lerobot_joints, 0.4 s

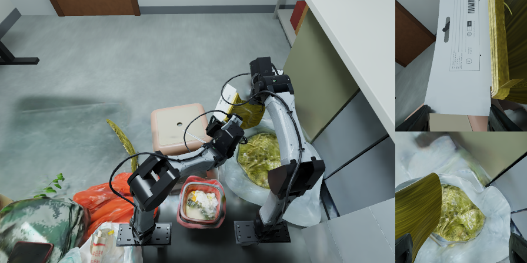R joints 7 102 117 -74 31 20, 415 -266 714, 49 -46 -74, -44 -86 25, 83. L joints -52 108 69 13 -53 19, 406 -71 598, 97 7 -25, -11 -77 -62, 49. Camera -107 20 1297, 55 -1 -84, -2 -100 0
{"right_j1.pos": 7.4, "right_j2.pos": 102.0, "right_j3.pos": 116.8, "right_j4.pos": -74.4, "right_j5.pos": 31.4, "right_j6.pos": 20.2, "right_grip.pos": 84, "left_j1.pos": -51.8, "left_j2.pos": 107.5, "left_j3.pos": 69.5, "left_j4.pos": 12.8, "left_j5.pos": -53.3, "left_j6.pos": 19.2, "left_grip.pos": 50}

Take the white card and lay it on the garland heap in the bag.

{"right_j1.pos": 9.5, "right_j2.pos": 109.3, "right_j3.pos": 125.5, "right_j4.pos": -76.7, "right_j5.pos": 39.8, "right_j6.pos": 26.8, "right_grip.pos": 78, "left_j1.pos": -57.3, "left_j2.pos": 120.6, "left_j3.pos": 76.2, "left_j4.pos": 24.0, "left_j5.pos": -65.6, "left_j6.pos": 31.4, "left_grip.pos": 44}
